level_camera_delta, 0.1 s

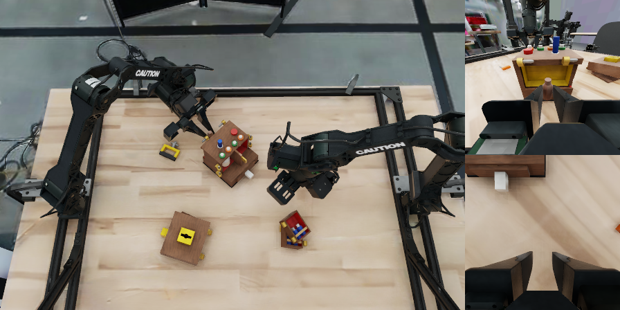R 141 960 377, -20 96 17, 68 1 74, 22. L -79 956 508, 70 28 -65, -69 2 -73, 16. Camera 1022, -1 91 42, 100 1 0

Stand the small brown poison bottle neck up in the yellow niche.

R500500500500500500501 L501500499500500500484
